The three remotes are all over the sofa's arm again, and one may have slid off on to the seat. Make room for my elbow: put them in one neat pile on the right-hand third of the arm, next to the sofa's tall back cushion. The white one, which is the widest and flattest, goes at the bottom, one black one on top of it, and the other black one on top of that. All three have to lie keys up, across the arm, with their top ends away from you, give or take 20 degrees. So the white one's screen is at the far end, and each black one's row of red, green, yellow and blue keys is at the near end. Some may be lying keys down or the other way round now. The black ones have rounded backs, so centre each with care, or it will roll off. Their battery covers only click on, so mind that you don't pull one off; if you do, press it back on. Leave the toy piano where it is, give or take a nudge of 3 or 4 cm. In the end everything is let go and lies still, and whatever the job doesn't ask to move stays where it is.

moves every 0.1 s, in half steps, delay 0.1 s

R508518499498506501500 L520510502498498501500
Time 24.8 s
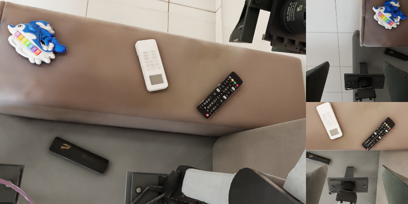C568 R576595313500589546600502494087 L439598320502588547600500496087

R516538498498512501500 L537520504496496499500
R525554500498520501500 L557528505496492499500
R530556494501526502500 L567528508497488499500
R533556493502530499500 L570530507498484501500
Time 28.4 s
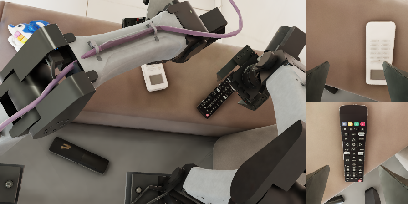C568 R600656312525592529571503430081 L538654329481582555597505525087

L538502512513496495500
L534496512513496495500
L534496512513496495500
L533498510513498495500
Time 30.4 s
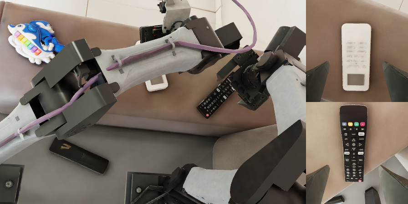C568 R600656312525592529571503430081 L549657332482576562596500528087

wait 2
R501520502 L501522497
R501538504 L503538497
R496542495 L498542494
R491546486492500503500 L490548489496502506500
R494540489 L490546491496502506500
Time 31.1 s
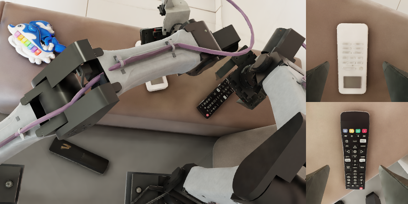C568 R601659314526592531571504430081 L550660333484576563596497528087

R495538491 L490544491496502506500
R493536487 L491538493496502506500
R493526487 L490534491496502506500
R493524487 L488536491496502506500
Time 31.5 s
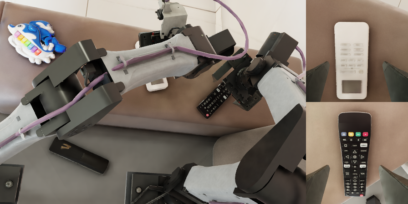C568 R601664315526592531571504430081 L550664333484576563596497528087

R494524489 L490534491496502506500
R494528489 L488536491496502506500
R494530489 L490536491496502506500
R493524487 L488532491496502506500
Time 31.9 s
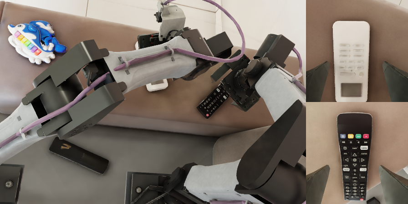C568 R602666315526591531571504430081 L550667333484576563596497528087

R493518487 L488526491496502506500
R493512487 L488520491496502506500
R494510489 L490518491496502506500
R493510487 L490518491496502506500
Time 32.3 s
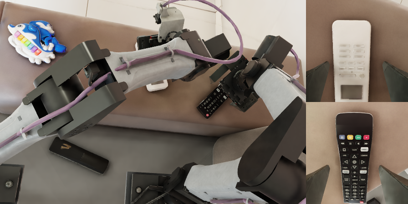C568 R601668315526592531571504430081 L550668332483576563596498528087

R494510489 L491516493
R495508491 L494510494
R498504494 L499504496
R499502496
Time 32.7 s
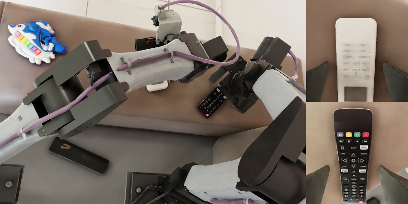C568 R601669314525592530571503430081 L549670332482576562596500528087

hold
hold
hold
R500500500500500500460 L502500499499500498460
R500500500500500500460 L502500499499500498460
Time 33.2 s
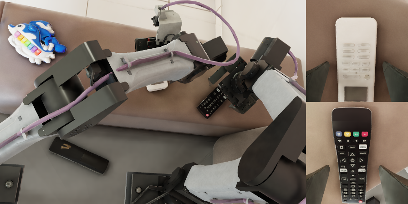C568 R601669313525592529571503430072 L549670331482576562596500528079

R500500500500500500460 L500500500500500500460
R500500500500500500460 L500500500500500500460
R500500500500500500460 L500500500500500500460
R500500500500500500460 L500500500500500500460
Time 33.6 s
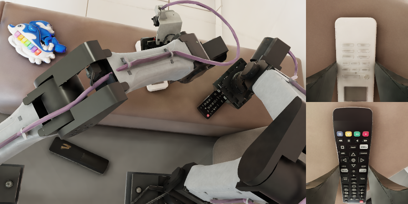C568 R601669313525592529571503430044 L549670331482576562596500528059

R500480500 L500478500
R500458500 L500458500
R501430504502498499490 L503430501501502497490
R509402518509494497490 L511406507504504494490
R514404540516478492490 L516408509507520491490
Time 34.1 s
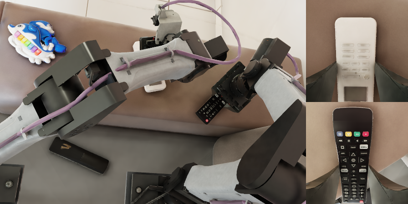C568 R599665309522595522571500430044 L547667330479577560596505527059

R514422546518462491490 L515418512509534488490
R505452539513450495490 L504432505506546492490
R499466532510444499490 L491438499504550499490
R499468534510440499490 L487446500503552501490
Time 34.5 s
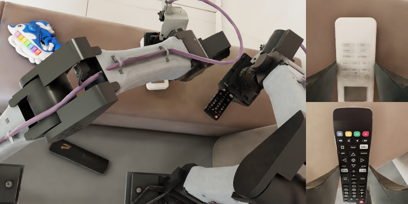C568 R600660312519594528582500443044 L550664330495577564600500508059

R499470539510438499490 L485452501503554501490
R499472540511438500490 L486456503503554501490
R499476539509438501490 L484454508504554501490
R497480535509438501490 L484452510504552499490
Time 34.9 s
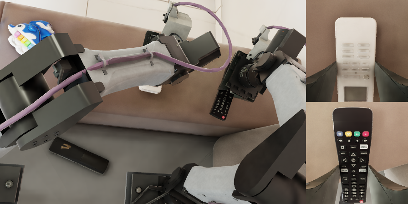C568 R599659313512594532593500464044 L549665328510577563599501484059

R496480537511436500490 L487452507504554499490
R496478537511436500490 L492454507503554497490
R497478539511436500490 L494454506505556496490
R499478539511436500490 L496454506504556494490
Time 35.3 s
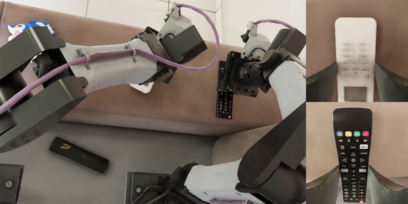C568 R599660314501594533600502492044 L547665327525578557591502458059

R499478540513438502490 L495454504506556494490
R499478539513438502490 L498452505506556492490
R497478539513438502490 L499452503506556492490
R497478541513436502490 L501452504506556492490
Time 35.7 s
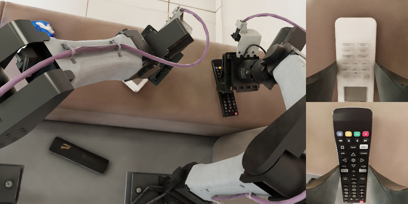C568 R599661315491595531598503520044 L545666326538579547576502435059

R497478541513438502490 L501452504507556489490
R497480541515438501490 L503450503507556489490
R497480541516438503490 L503450503506558487490
R497480541516438503490 L503448503506558487490
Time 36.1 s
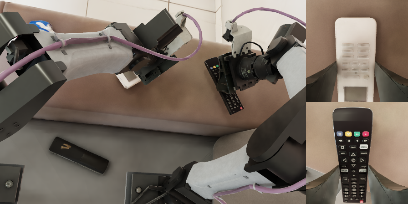C568 R598661317481595526588505546044 L543667326549580534557501418059

R496480542516438503490 L500450500506558487490
R497480541516438503490 L502450499506558487490
R496482542516438503490 L504450501508558487490
R496484542516438503490 L508448506507558485490
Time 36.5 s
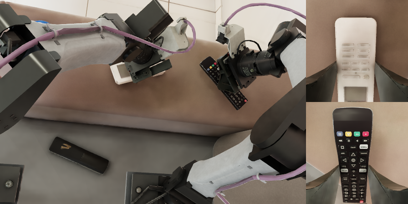C568 R599661318473595519572507569044 L541668324556581518533499405059

R494484542516438503490 L514446510509558484490
R494484542517438505490 L519448517510558481490
R492486543517438505490 L518460515509558482490
R489500542517450505490 L515484514505546485490
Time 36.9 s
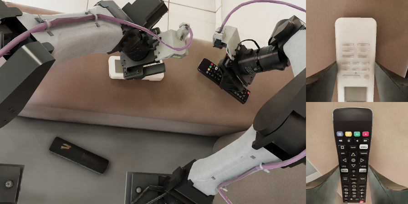C568 R600662320468594510550508586044 L539665323559581502506498400059

R488510538516464503490 L516496516505532485490
R488512532514474504490 L516498516505522485490
R488510527512482504490 L514492516504514486490
R487506524508486506490 L513486519504510486490
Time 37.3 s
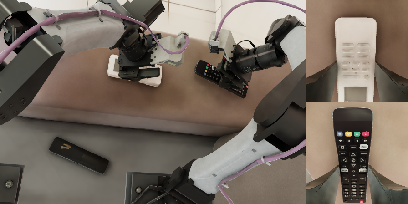C568 R600665322466594507535506593044 L539669322560580492489498401059

R485508518506490506490 L512488517502506489490
R485510518506492506490 L510492516500502489490
R487512517508494506490 L509496514501500491490
R484514514506494506490 L507502513499500492490
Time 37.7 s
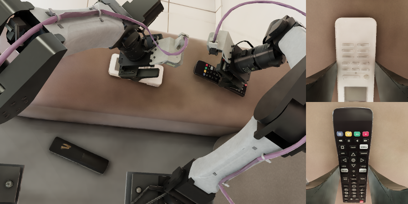C568 R600667323467594507533504594044 L540670323561578491486500401059

R482514509505496507490 L501502510498500494490
R482508509503496509490 L498502507
R482504509503496508490 L498502505
R482500510505496507490 L498502505
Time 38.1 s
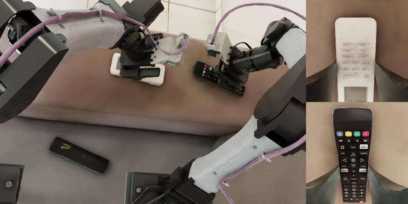C568 R601668323467594508532504595044 L541670324563578492486501401059

R482500510505496507490 L498502505
R482500510503496508490 L498502505
R482500510503496508490 L498502505
R484500510505496507490 L498500505
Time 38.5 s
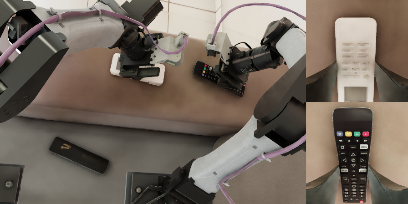C568 R600669323467594508532504595044 L541670324563577491486500401059

R488500508505496507490 L498500505
R491500505 L497500503
R495500504 L497500503
L497500503
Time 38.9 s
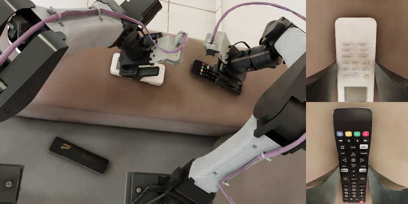C568 R599669324464593509530503595044 L541670324564576490485500401059

L497500503
hold
hold
hold
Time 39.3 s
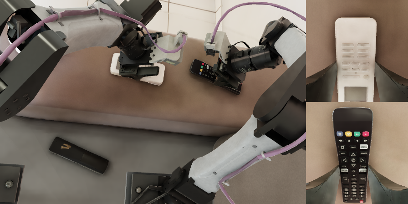C568 R598669325463593509530503595044 L541670324564576490485500401059

hold
hold
R503496501499500498528 L500498500500500500527
R503492501499500498528 L500494500500500500527
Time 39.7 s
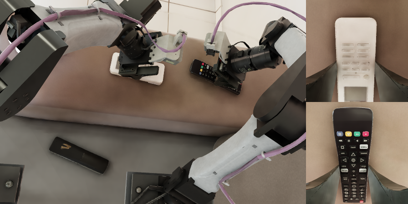C568 R598669325463593509530503595045 L541670324564576491486500401060

R503492503499502498526 L500494500500500500525
R505488502 L504494499
R507488502 L505494496
R507490502 L505492496
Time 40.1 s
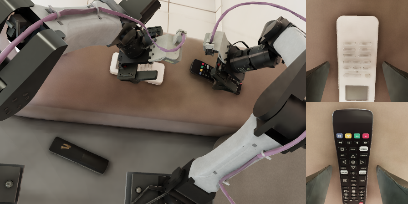C568 R598669325463592508530503595072 L540671325564577491486500401086

R507490502 L505492496
R505490502 L505494496
R504472501 L505474496
R504456499 L506456498
R505434502 L510426503
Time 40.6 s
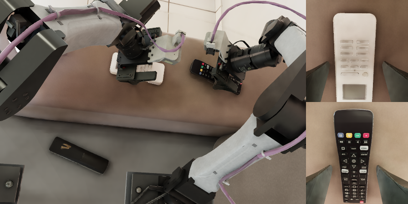C568 R598668324462592507530505595072 L539671323562578489486497401086

R509414507507500495500 L519396512507500491500
R501404510510500492500 L517380507511502490500
R493400511512500492500 L512370498513504489500
R465426508510498492515 L499390479516506490494
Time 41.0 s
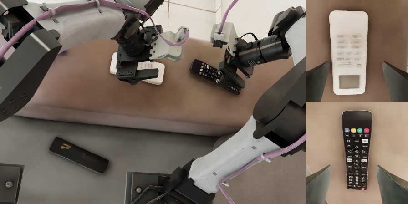C568 R597658324461592505530507595072 L538665322559580486487493401086

R445452507508496493515 L489420462516508492494
R429476502504496494509 L473454442514510497500
R420494490499498498500 L467484425511514502500
R421506485499500498500 L469494424510514505500
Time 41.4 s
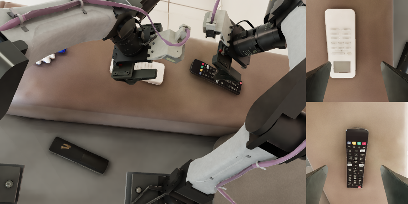C568 R586651327463593507524503597086 L532657314558580487484496401081

R422508483499500498500 L468492426511514502500
R422504483499500498500 L469490430511514502500
R423504485 L469488430511514502500
R423504485499502498500 L469492430511514502500
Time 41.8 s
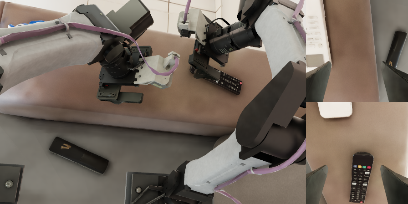C568 R574653327463593505521503598086 L526659304553583485479496402081

R424506482499502498500 L469494430511514502500
R426506483499502498500 L467496431511512502500
R428506483499502498500 L467498431511512500500
R429508485499502498500 L465500432511512500500
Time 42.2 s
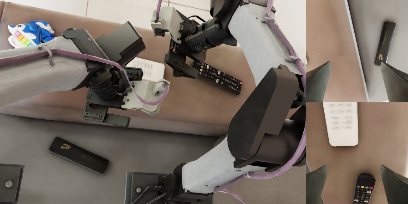C568 R558654326463593504517502599086 L519662290548586483472497404081

R429508485499502498500 L465500432510512503500
R429508485499502498500 L465502432510510503500
R431508484499502498500 L465504432508510504500
R435508485499502498500 L466514433508508504500
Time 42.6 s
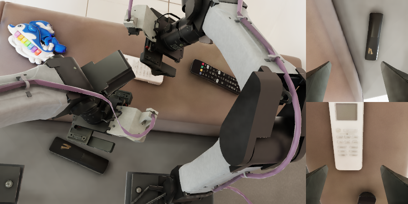C568 R545656326462592503514502599086 L513664280544588482466498406081

R440510485499502498500 L467522437507506502500
R468510486 L472540450505504502500
R493510486497506497500 L478552461
R511512488496508495500 L487564475
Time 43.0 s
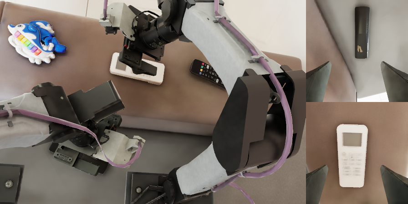C568 R535656326461592503511501599086 L508670271541590483461500408081

R511512490498506494500 L489572481
R512512492498504494500 L488580485
R512512492 L487582488
R510508492 L489554487
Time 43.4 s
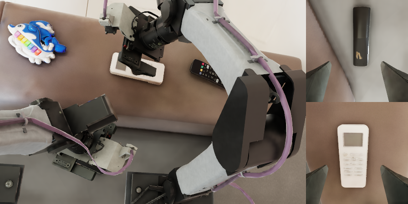C568 R535656325461592503514503599086 L507682270542589484462502408081

R507504495 L490546489
R504500501 L497542492
R503496501 L497546491
R501494502 L489536487
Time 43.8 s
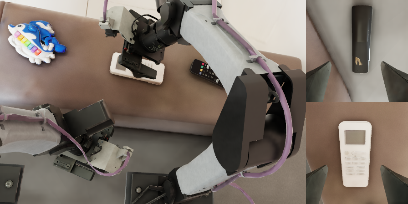C568 R536658324463593502514503599086 L507690270542589484462501407081

R501494502 L494526489
R501496502 L497522491
R501496502 L497522491
R500496500 L494520489
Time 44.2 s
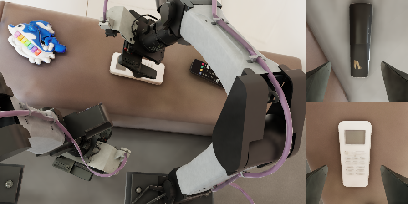C568 R536658324463593502514503599086 L506695270541590484462501407081

R500496500 L497518491
L497518491
L497518491
L494514489
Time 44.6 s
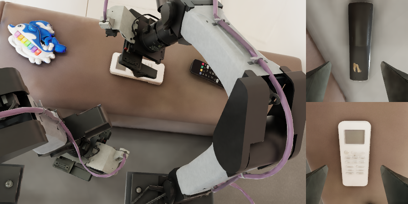C568 R536657324463593503514502599086 L506699269541590484462501407081

L497506491
L499502492
L499500492
L499500492
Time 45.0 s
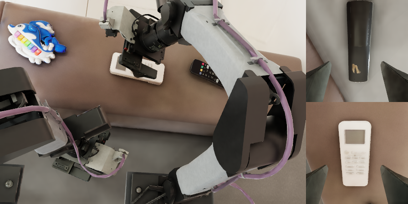C568 R536657324463593503514503599086 L506700269541590483462500407081

L499500492
L500500494
hold
hold
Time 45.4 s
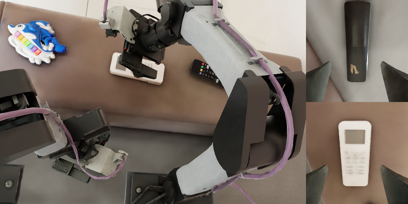C568 R536657324463593503514503599086 L506700268541590483462500408081

hold
hold
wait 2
R500520500 L497518503
R501538502 L491536505502502499500
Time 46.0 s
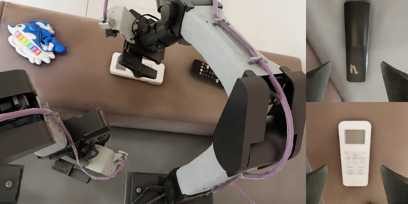C568 R536657325463593503514502599086 L506700268541590484462501407081

R501536497 L484538502
R502538493 L478540499498502507500
R502542495 L491534503
R502544493494498500500 L491532503
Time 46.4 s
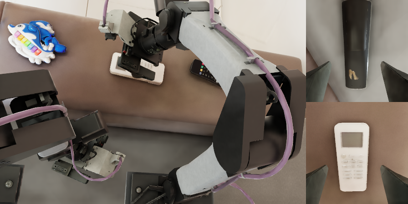C568 R536661325462592506514499599086 L505706268541590484462501407081

R501544491491498499500 L493528505
R501536491491498499500 L495520504
R502532493494498500500 L495518504
R501534496494498500500 L498518507
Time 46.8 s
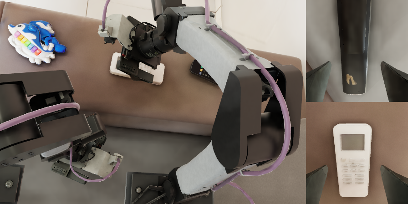C568 R536665325462592506514500599086 L505710268541590484462500408081

R502536493494498500500 L498520507
R502536493494498500500 L498522507
R502532493494498500500 L501516508
R502526493494498500500 L503508509
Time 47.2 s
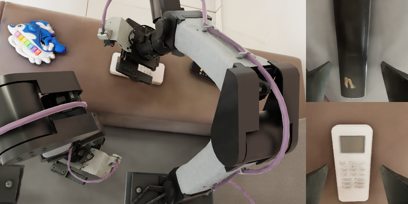C568 R536667325462592506514499599086 L504712267540590483462500408081

R502522493491498499500 L506504511
R502520493491498499500 L508502510
R501518496494498500500 L506502511
R501516496494498500500 L508502510
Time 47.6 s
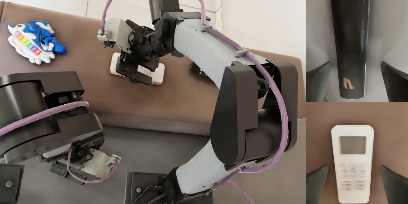C568 R536668325463593505514500599086 L503713267540590483462499408081

R501512497 L508502510
R500506500 L507502508
L504500505
R497496503
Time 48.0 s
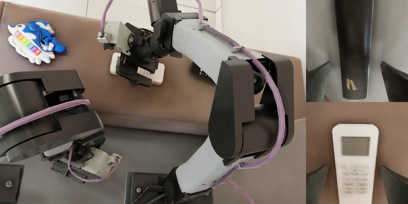C568 R537670324463593502513503599086 L504713268540590483461500408081

R498496505
R498496505
R499496504
R499496504
R499496504
R499496504
R499498504
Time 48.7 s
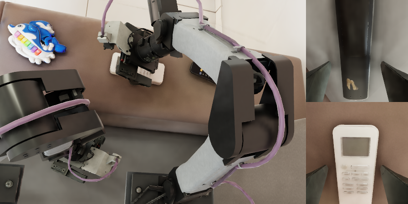C568 R536670324462593502513503599086 L504713268540590484461501408081

hold
hold
hold
hold
R500500500500500500460 L502500499500500500460
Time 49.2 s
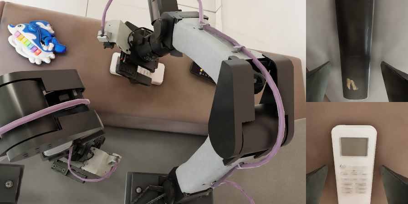C568 R536670324462593503513502599086 L504713268540590484461501408081

R500500500500500500460 L502500499500500500460
R500500500500500500460 L502500499500500500460
R500500500500500500460 L502500499500500500460
R500500500500500500460 L502500499500500500460
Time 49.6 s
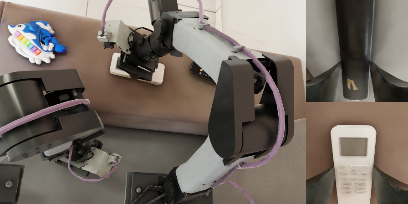C568 R536670324462593503513502599059 L504713268540590484461501408045

R500500500500500500460 L500500500500500500460
R500480500 L499478498
R500458500 L499456498
R502434506 L505428502
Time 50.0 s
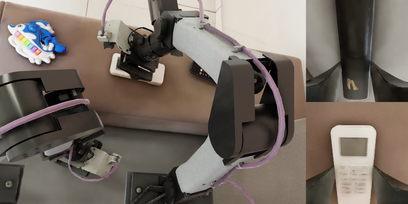C568 R536669323463593501513505599059 L503712268539591483461499408045

R504414511509502501490 L513410506502500493490
R527416516511512502490 L510406505502500493490
R546424518513522502490 L510408503502500493490
R569446514511530500490 L513406506504500492490
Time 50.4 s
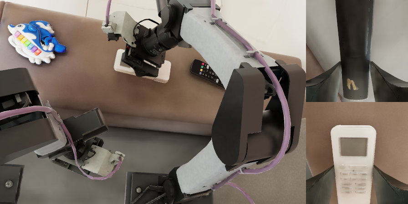C568 R539660324463593501516506598059 L502700268537591482461498408045

R575460508508532499490 L518404509503500490490
R578466505506534500490 L523402511505500490490
R578470500506534498490 L522404509505500490490
R580474498506534498490 L520404508505500490490
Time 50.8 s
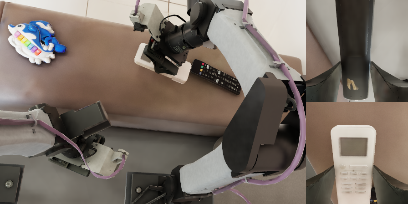C568 R552656325463593508533505594059 L502686267536591482461497408045

R581478495503534497490 L518402509505500490490
R581482491503536497490 L522402515504498486490
R580484491501536497490 L525404523503496480490
R580482493503536497490 L533412539501492468490
